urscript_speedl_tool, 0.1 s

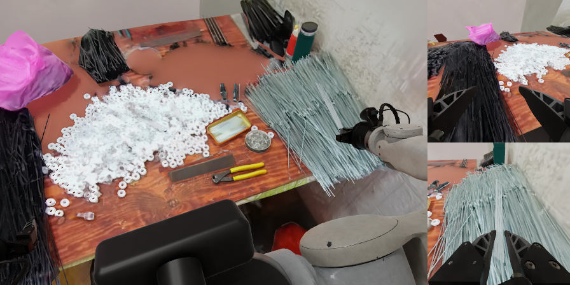R 439 768 582, -11 69 71, 99 -1 16, 19. L -415 690 246, -9 58 81, 99 2 10, 82. Camera 846, 3 82 57, 100 -4 0

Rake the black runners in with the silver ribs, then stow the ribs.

speedl(in_tool([0.001, 0.005, 0.001, 0.00, 0.00, 0.00]), a=5) # right
rq_move(139) # right
speedl(in_tool([0.000, 0.000, 0.000, 0.00, 0.00, 0.00]), a=5) # left
rq_move(0) # left
